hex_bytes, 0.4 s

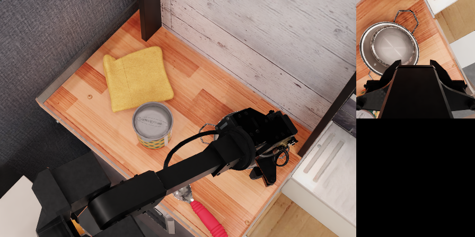R 114 701 203, -2 100 2, 32 3 -95, 40. Camera 777, 0 93 36, 100 0 0

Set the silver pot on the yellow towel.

81480D88F7EC80A88B495
